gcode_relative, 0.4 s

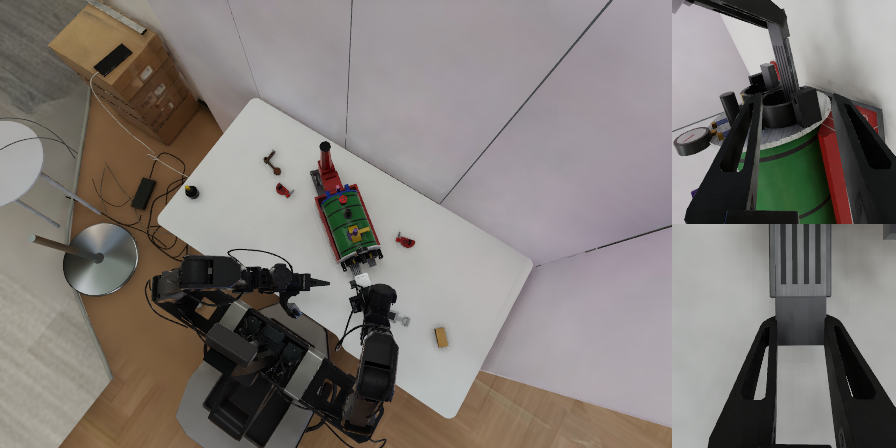R 319 -160 77, 42 47 -77, 78 -63 4, 25. L 259 -51 118, 48 -74 -47, -18 44 -88, 39. Camera 165 -159 1323, 22 14 -97, 53 -85 0

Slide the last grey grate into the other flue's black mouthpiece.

T1 G91 G1 X5.5 Y6.5 Z-0.9 A0.0 B0.0 C0.0 S0.0
T2 G91 G1 X0.0 Y0.0 Z0.0 A0.0 B0.0 C0.0 S39.9
